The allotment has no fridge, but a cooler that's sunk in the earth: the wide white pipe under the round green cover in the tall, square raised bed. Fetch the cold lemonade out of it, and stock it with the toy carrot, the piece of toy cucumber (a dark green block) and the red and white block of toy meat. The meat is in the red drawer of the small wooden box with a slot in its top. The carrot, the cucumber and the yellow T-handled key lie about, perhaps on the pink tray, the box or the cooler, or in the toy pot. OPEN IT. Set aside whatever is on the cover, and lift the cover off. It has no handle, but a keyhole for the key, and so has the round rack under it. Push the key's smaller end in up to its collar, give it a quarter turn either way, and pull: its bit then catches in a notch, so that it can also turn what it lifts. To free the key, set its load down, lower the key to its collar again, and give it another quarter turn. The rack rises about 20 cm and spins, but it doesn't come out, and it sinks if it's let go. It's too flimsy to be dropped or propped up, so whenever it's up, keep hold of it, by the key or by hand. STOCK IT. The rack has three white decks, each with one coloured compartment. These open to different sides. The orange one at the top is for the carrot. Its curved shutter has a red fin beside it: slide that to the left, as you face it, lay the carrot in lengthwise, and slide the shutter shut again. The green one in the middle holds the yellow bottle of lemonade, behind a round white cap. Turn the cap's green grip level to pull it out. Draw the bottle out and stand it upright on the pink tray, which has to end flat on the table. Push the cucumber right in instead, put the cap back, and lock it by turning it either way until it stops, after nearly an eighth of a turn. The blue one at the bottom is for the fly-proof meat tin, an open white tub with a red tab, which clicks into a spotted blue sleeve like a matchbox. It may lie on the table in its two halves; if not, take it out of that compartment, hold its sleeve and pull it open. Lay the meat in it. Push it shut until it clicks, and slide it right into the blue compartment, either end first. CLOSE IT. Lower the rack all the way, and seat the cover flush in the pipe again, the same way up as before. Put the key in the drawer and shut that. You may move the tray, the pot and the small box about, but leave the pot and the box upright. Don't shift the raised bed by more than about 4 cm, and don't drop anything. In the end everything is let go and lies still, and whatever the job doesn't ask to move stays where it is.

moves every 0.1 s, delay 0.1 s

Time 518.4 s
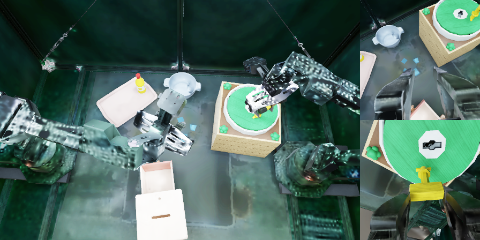C566 R563666334496600501588503547043 L500651319542566562584499445027

R498502509
R498502505
R498503506
R498503507
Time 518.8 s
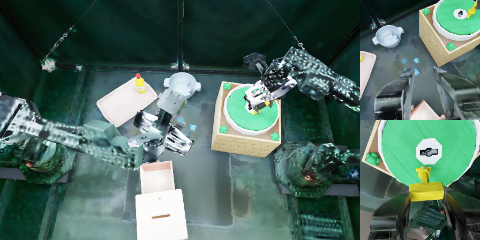C566 R563665337496600501588503547043 L500651319542566562584499445027

R498503507
R499502505
R499502502
R499503501
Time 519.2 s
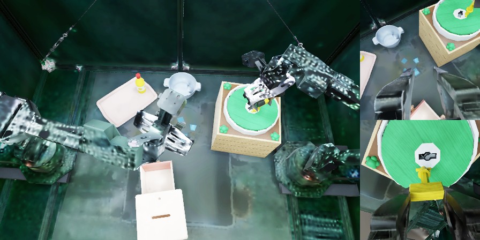C566 R563666339496600501588503547043 L500651319542566562584499445027

R499502500
R499502500
R499503501
R499502500
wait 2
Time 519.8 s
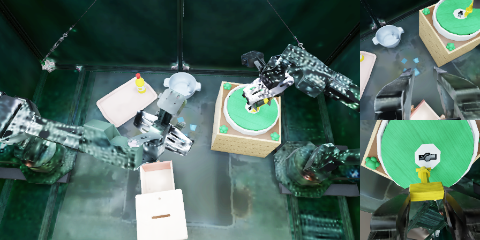C566 R563666339496600500588503547043 L500651319542566562584499445027

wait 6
R501500496
R503500492
R506500483
R509501474
R510503473
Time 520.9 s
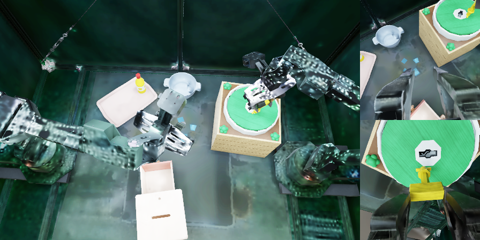C566 R563665336496600501589504546042 L500651319542566562584499445027

R510506475
R508510483
R505512489
R503513495
